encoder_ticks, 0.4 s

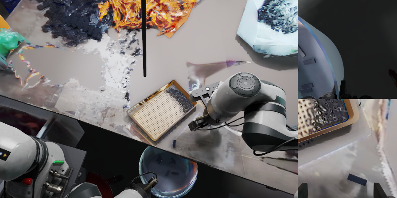R joints 121 -75 -103 -152 -94 112 54, 293 -146 34, 0 4 -100, 60 -80 -4, 89. L joints -5 -75 -127 -146 -109 142 81, 20 2 -54, 29 -17 -94, -81 49 -34, 5. Camera 0 3 851, 38 10 -92, 27 -96 1
3426,1197,874,319,980,3320,2667,89,1991,1197,608,385,807,3665,2966,5

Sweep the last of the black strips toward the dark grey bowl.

3431,1189,831,332,960,3338,2688,89,1987,1196,605,384,799,3668,2967,0
